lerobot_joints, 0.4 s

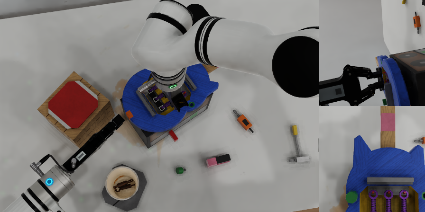R joints 106 88 -7 59 132 -60 -61, 371 -70 179, 3 -6 -100, -93 -36 0, 18. L joints -20 -94 163 56 -31 58 -272, 346 50 167, 55 -83 -8, 11 17 -98, 30. Camera 109 15 1037, 28 -6 -96, -22 -97 0
{"right_j1.pos": 106.3, "right_j2.pos": 88.1, "right_j3.pos": -6.9, "right_j4.pos": 58.7, "right_j5.pos": 131.6, "right_j6.pos": -59.8, "right_j7.pos": -60.6, "right_grip.pos": 28, "left_j1.pos": -19.8, "left_j2.pos": -94.1, "left_j3.pos": 162.7, "left_j4.pos": 55.5, "left_j5.pos": -30.9, "left_j6.pos": 57.5, "left_j7.pos": -272.0, "left_grip.pos": 48}

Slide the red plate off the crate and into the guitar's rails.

{"right_j1.pos": 106.5, "right_j2.pos": 88.0, "right_j3.pos": -6.8, "right_j4.pos": 58.8, "right_j5.pos": 131.7, "right_j6.pos": -59.9, "right_j7.pos": -60.6, "right_grip.pos": 28, "left_j1.pos": -22.1, "left_j2.pos": -76.1, "left_j3.pos": 151.3, "left_j4.pos": 72.9, "left_j5.pos": -19.6, "left_j6.pos": 35.0, "left_j7.pos": -252.9, "left_grip.pos": 49}
